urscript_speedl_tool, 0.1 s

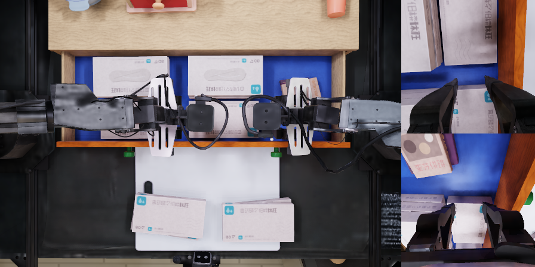R 157 678 33, -33 95 1, 1 2 -100, 34. L -57 669 31, 34 94 1, -1 1 -100, 34. Camera 755, -1 100 -1, 100 1 0

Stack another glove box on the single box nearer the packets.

speedl(in_tool([0.040, 0.134, -0.063, -0.01, 0.03, 0.01]), a=5) # right
rq_move(109) # right
speedl(in_tool([0.046, 0.134, -0.036, 0.00, 0.00, 0.00]), a=5) # left
rq_move(109) # left
